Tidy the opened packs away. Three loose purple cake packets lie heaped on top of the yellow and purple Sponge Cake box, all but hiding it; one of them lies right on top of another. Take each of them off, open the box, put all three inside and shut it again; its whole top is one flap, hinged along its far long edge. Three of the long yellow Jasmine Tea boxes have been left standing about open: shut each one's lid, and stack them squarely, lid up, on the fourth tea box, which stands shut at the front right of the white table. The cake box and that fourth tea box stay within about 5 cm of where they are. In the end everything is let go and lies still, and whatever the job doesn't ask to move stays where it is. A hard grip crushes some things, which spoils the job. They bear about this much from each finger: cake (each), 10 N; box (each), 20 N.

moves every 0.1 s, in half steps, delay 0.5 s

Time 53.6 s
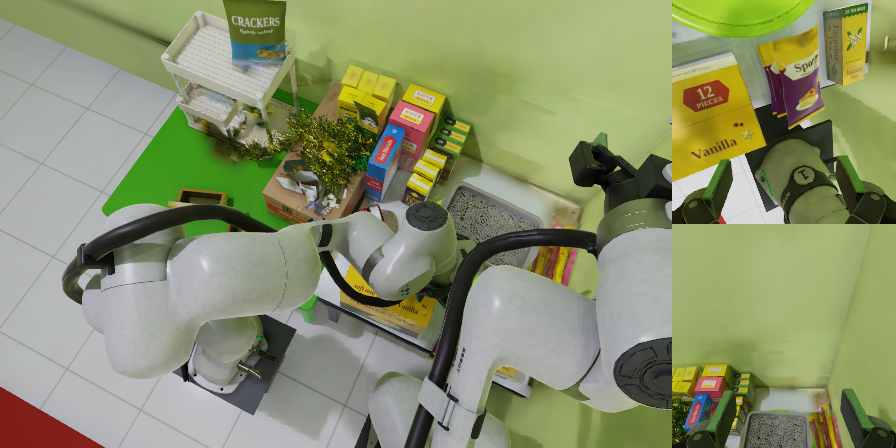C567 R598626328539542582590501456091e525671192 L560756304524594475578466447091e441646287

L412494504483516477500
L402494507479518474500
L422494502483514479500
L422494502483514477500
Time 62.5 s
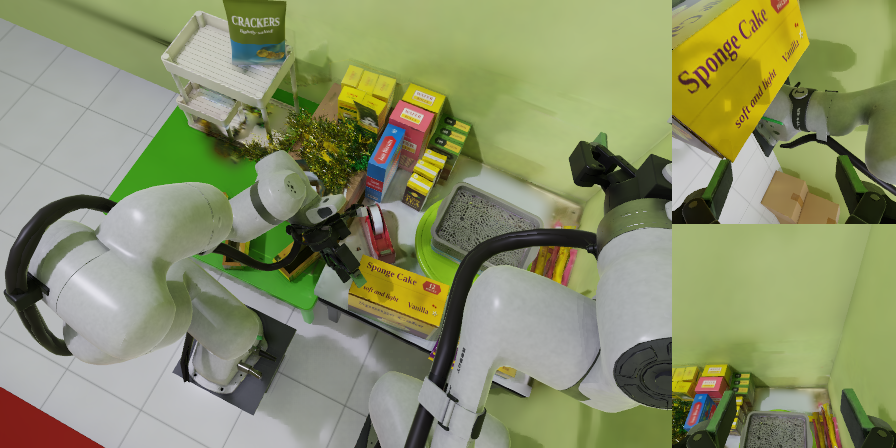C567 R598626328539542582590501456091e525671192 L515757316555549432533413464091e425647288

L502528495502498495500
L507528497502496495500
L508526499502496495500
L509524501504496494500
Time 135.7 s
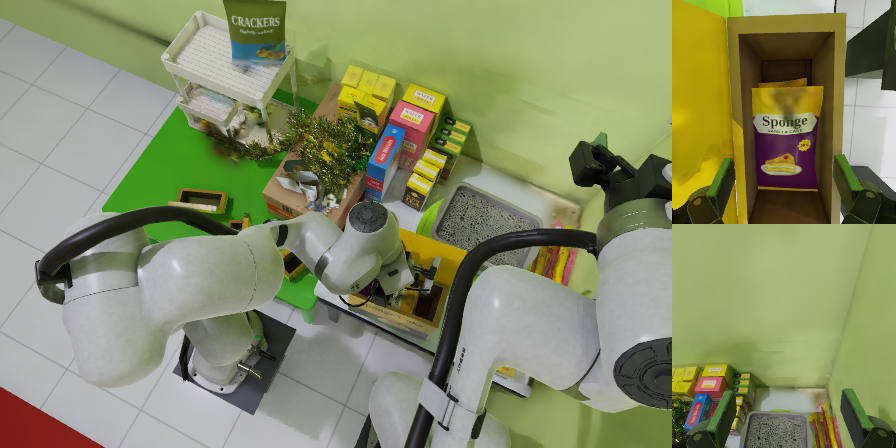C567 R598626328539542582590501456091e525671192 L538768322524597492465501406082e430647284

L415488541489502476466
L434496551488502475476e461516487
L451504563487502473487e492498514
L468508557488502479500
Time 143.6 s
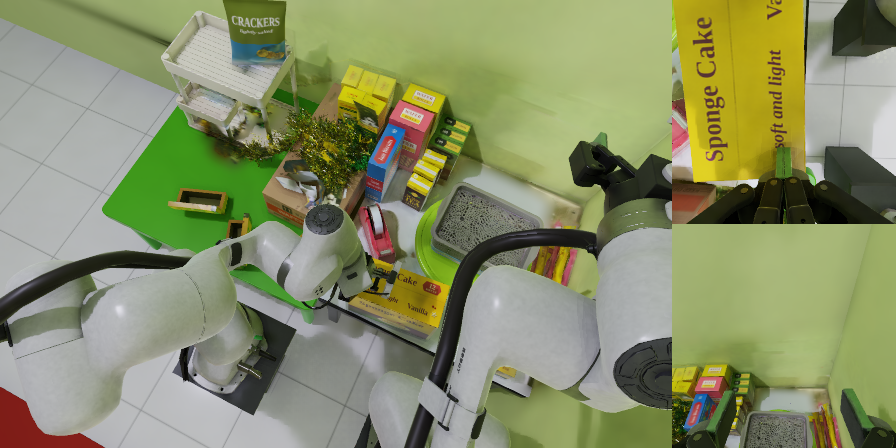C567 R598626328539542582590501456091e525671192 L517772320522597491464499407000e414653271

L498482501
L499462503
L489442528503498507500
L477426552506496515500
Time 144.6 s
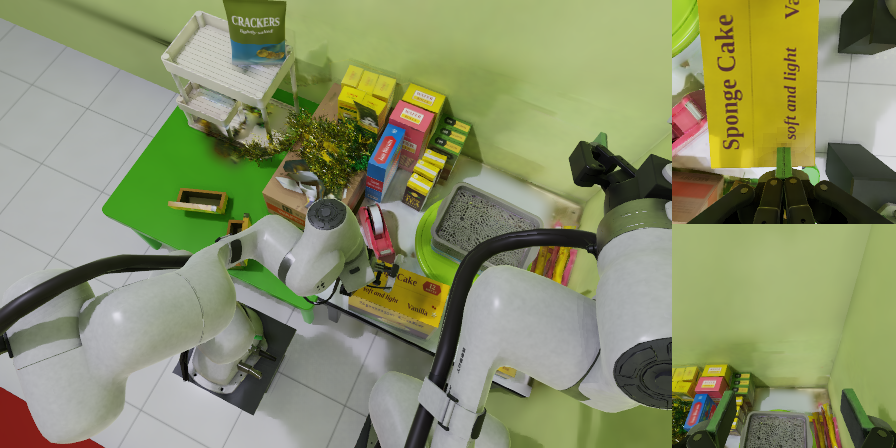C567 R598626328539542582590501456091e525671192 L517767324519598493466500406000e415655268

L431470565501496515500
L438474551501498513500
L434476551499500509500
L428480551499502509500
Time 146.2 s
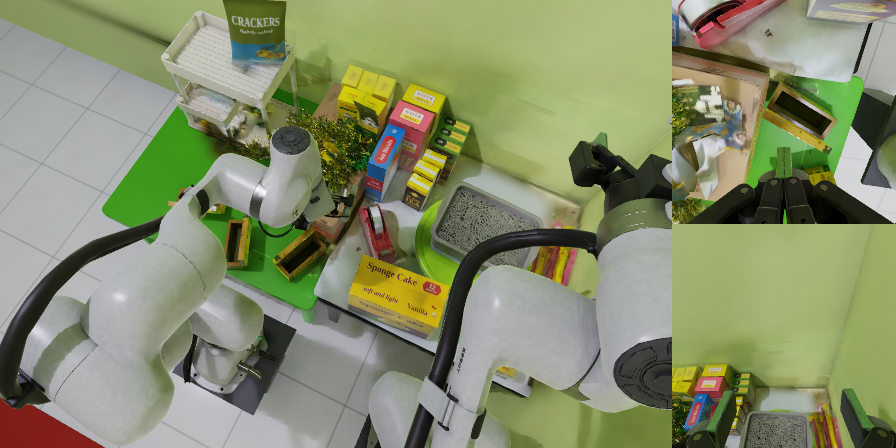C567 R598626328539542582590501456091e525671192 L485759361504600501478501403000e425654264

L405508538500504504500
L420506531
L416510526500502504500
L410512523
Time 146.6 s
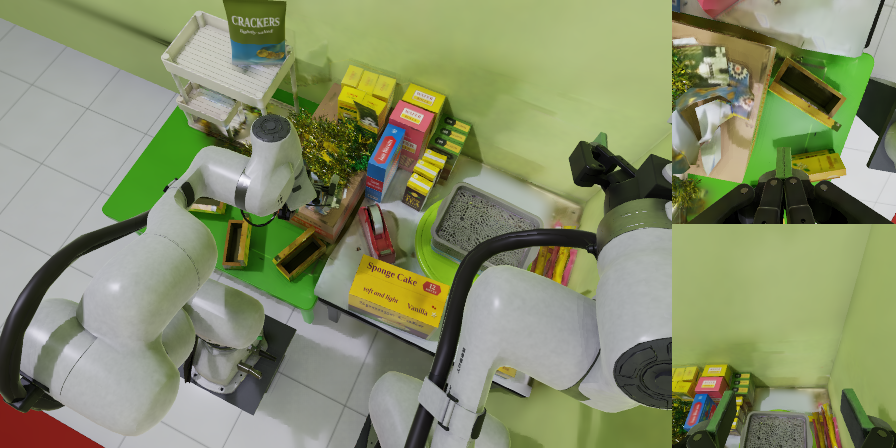C567 R598626328539542582590501456091e525671192 L476759367502600500480501402000e425654265

L400516523501502504500
L417512517
L414516511
L410518506501504504500
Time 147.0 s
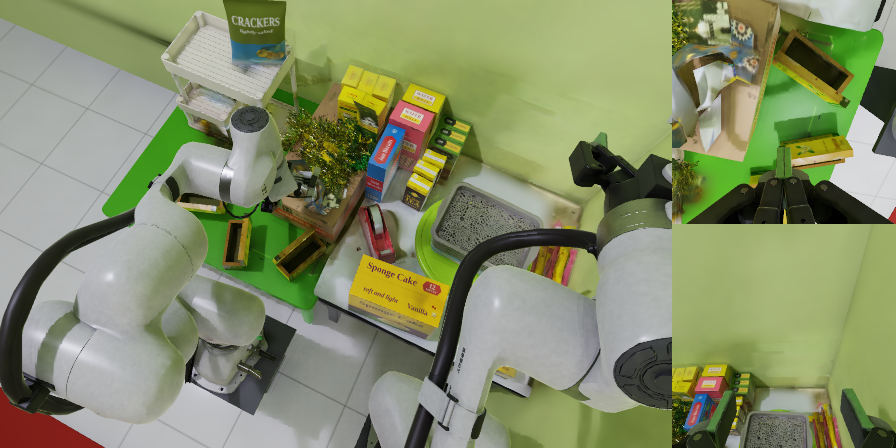C567 R598626328539542582590501456091e525671192 L465760372502600500481500402000e427653266

L400520506501502504500
L417516502e487502499
L415518501e487502499
L413520497501504502500
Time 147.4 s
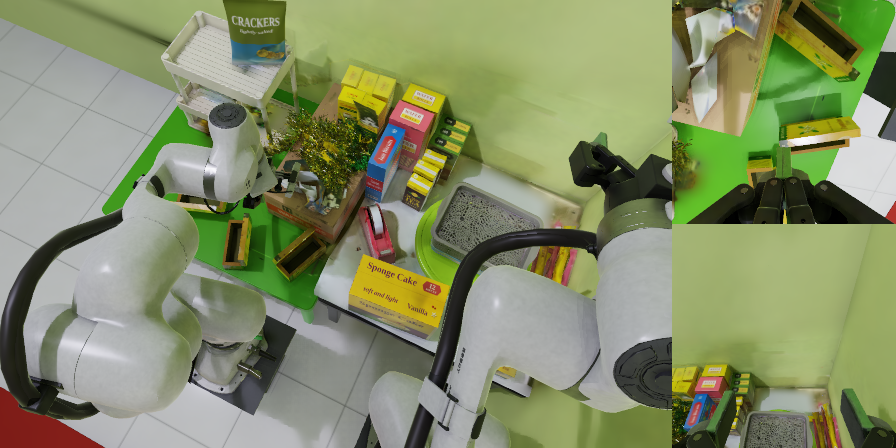C567 R598626328539542582590501456091e525671192 L453763375501600500484500401000e428652267

L402524497501502502500
L417520495
L417520495
L412522495499504503500
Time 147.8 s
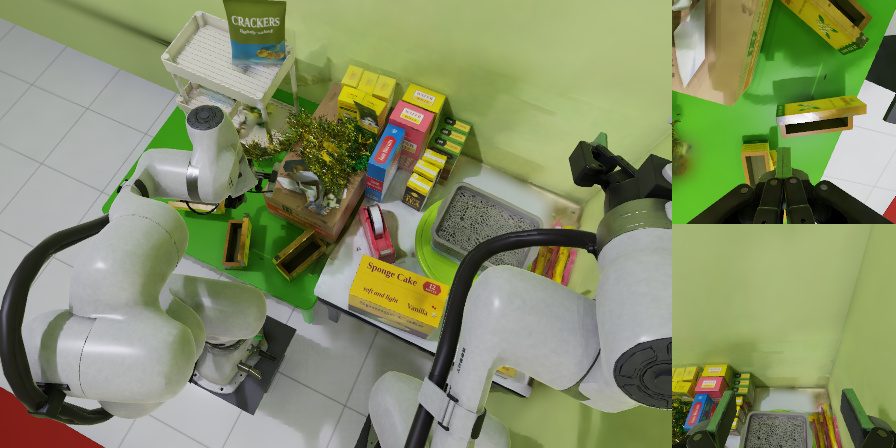C567 R598626328539542582590501456091e525671192 L441766376500600500486500401000e429652268

L402526497
L419522495498504501500
L419530497
L418538497499504503500
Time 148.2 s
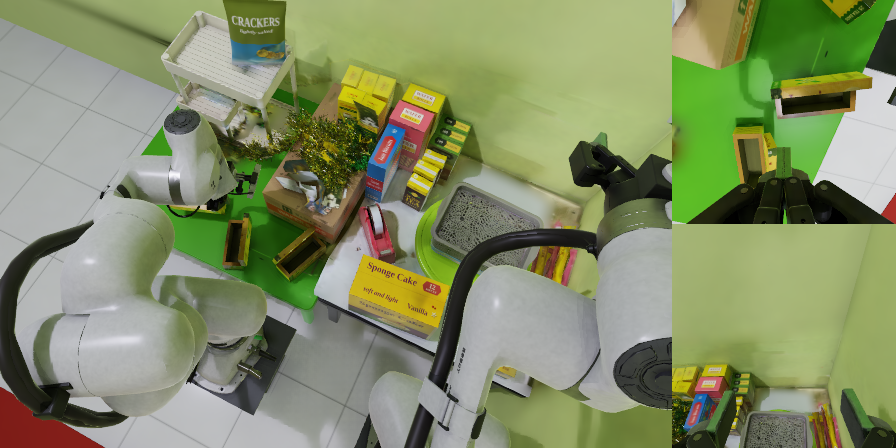C567 R598626328539542582590501456091e525671192 L430769377500600500488500401000e429651269

L418538499
L424546497497504503500e478486555
L437548498497506503500e475486559
L446546499497506503500
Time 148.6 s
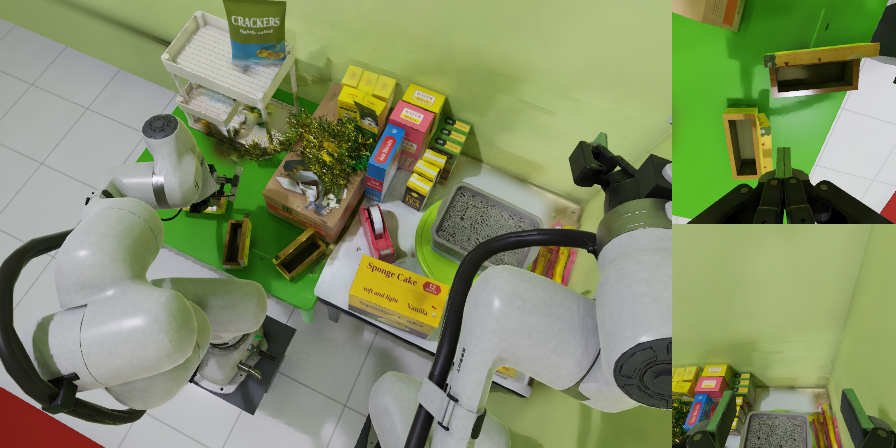C567 R598626328539542582590501456091e525671192 L419772376501600501490501401000e430650272

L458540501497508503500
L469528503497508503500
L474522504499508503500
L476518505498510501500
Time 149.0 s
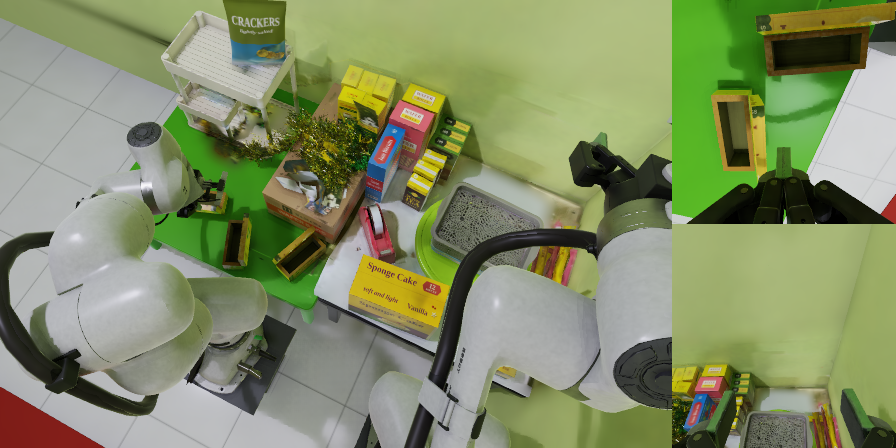C567 R598626328539542582590501456091e525671192 L408779376501600501492501400000e429648279

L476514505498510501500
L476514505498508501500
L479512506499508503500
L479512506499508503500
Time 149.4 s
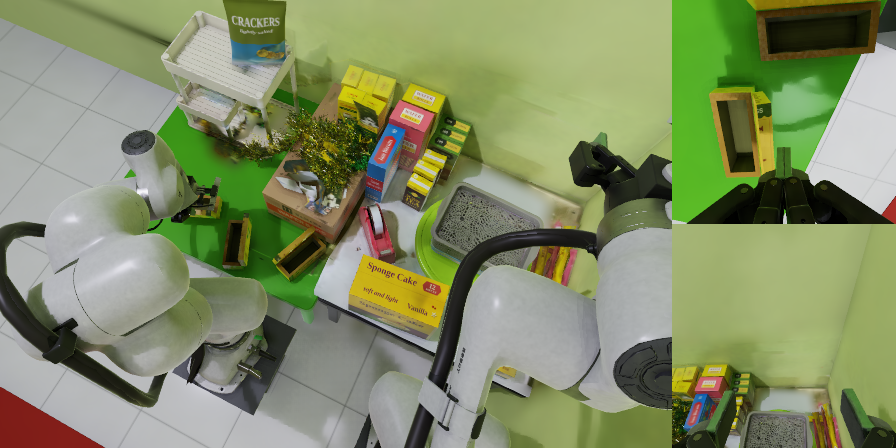C567 R598626328539542582590501456091e525671192 L404785376500600501492501400000e427647286

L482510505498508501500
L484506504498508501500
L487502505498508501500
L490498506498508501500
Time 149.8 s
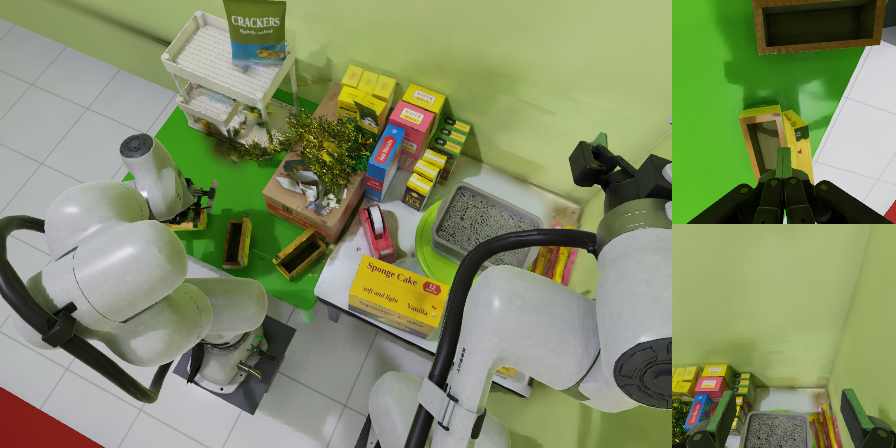C567 R598626328539542582590501456091e525671192 L402788376500600501492501400000e427646290

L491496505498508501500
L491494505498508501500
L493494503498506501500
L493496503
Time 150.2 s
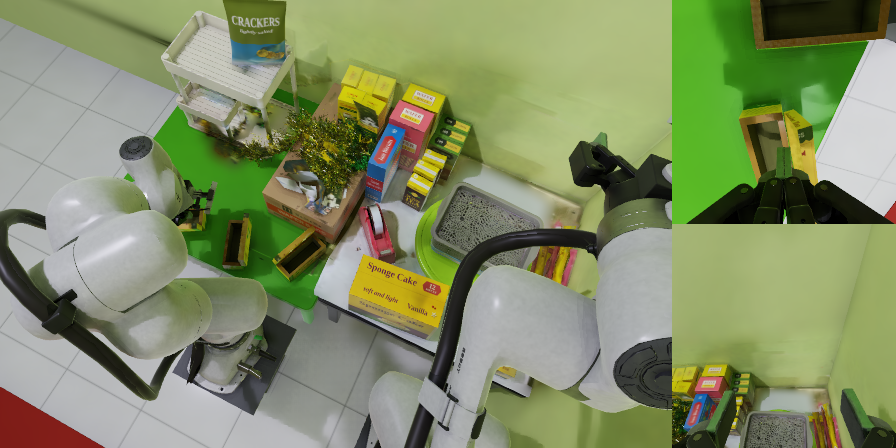C567 R598626328539542582590501456091e525671192 L401790376500600501491501400000e426646293

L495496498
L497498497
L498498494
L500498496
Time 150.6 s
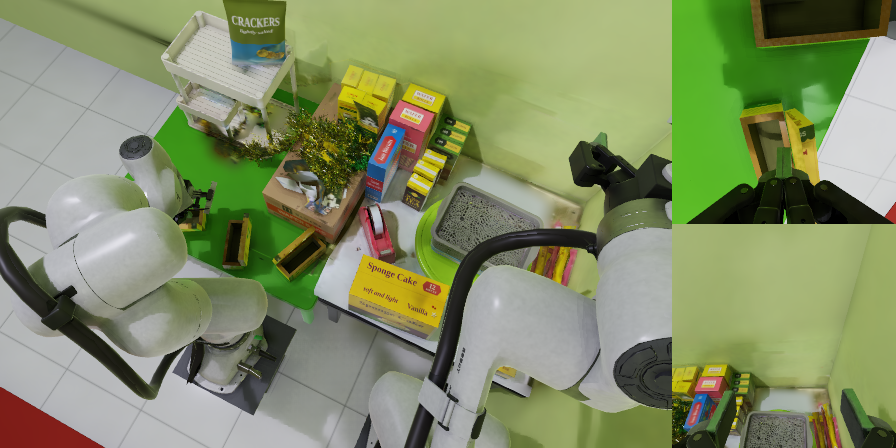C567 R598626328539542582590501456091e525671192 L401790376500600501490501400000e426646293

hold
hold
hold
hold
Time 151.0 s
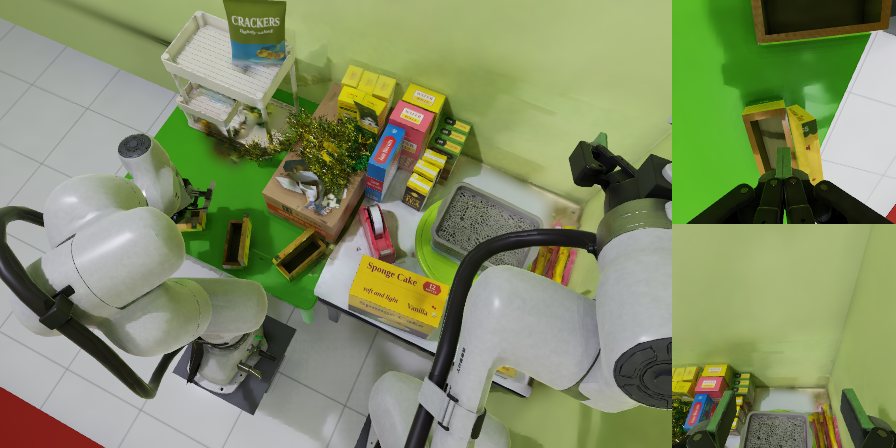C567 R598626328539542582590501456091e525671192 L400789377500600500488500401000e425646293

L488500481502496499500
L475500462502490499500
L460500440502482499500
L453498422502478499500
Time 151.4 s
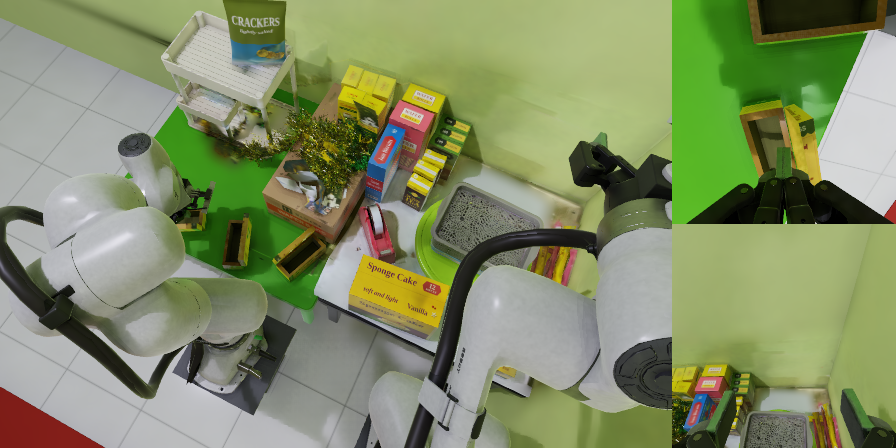C567 R598626328539542582590501456091e525671192 L400789376500600499488499401000e425646293

L456502418499476498500
L463504420497476499500
L481520445482482498500
L496536467468488499500
L504546488460492500500
L501554504453494501500
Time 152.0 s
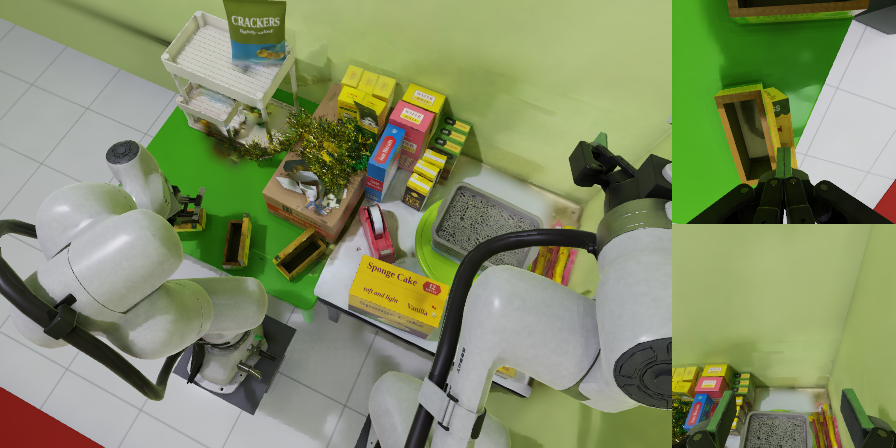C567 R598626328539542582590501456091e525671192 L391790368499600497496497400000e426646291

L499544524462496502500
L498534539471496503500
L496514546484496502500
L500496549491494499500
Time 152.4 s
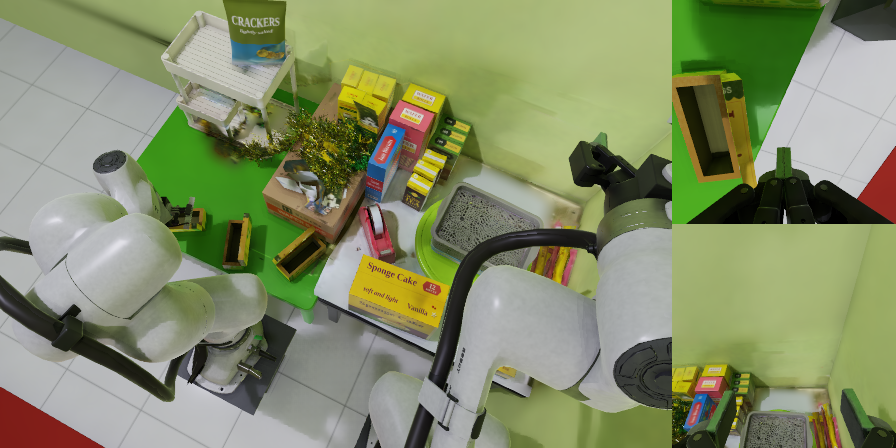C567 R598626328539542582590501456091e525671192 L389792359501599486501486401000e426646293

L503490546496494500500
L506490543499494498500
L508494538499494498500
L511500528499494498500
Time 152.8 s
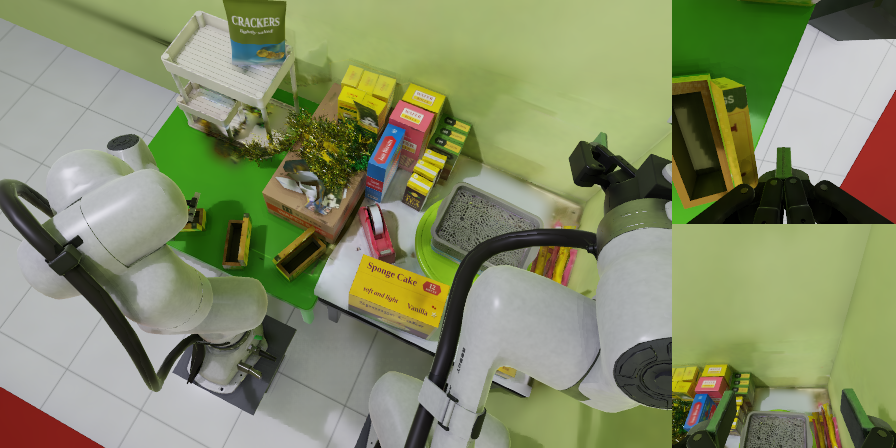C567 R598626328539542582590501456091e525671192 L388797363499596471501471404000e425646309

L511504524499494496500
L511506524499494496500
L511508524500494496500
L512508525
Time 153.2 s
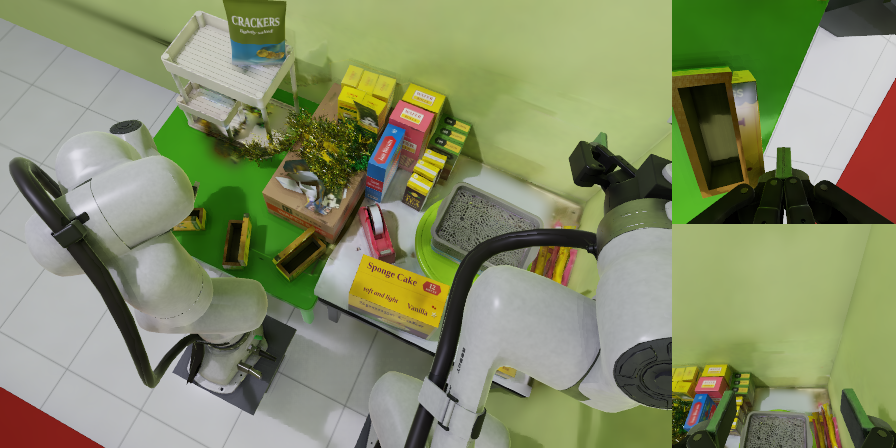C567 R598626328539542582590501456091e525671192 L387794369499595469502469405000e425647315

L512508525
L512508519
L511508513
L512508508
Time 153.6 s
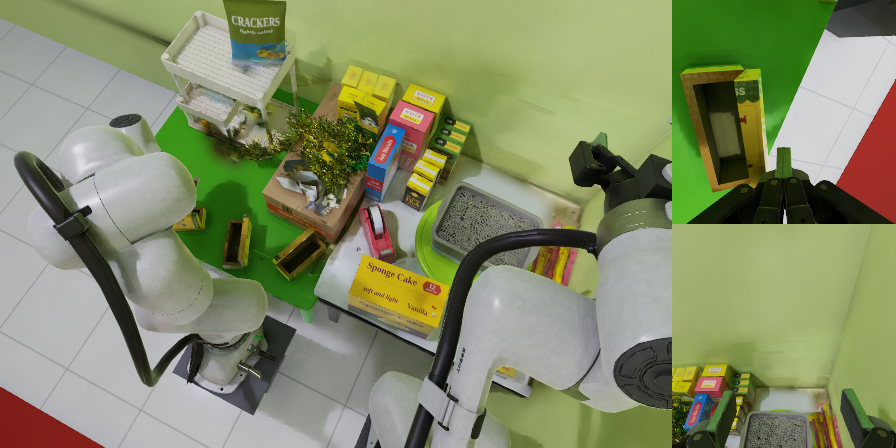C567 R598626328539542582590501456091e525671192 L387794371499595469503469405000e426647317

L511508506
L508506505
L503504503
hold
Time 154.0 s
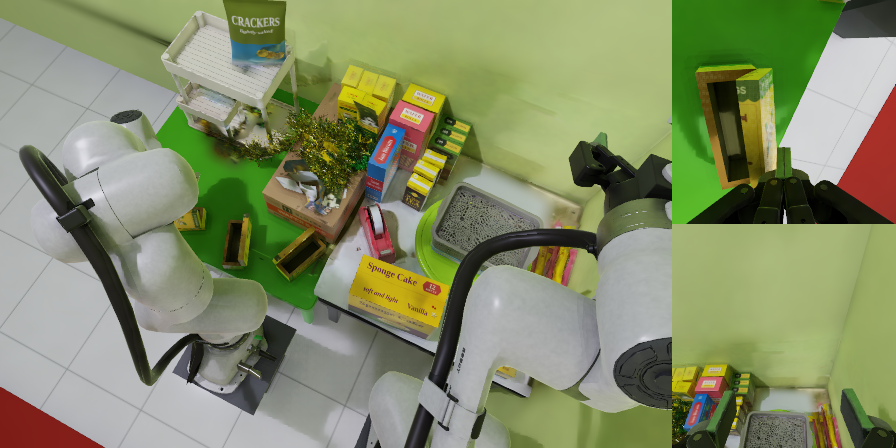C567 R598626328539542582590501456091e525671192 L387794374499595469503469405000e426648319

hold
hold
hold
hold
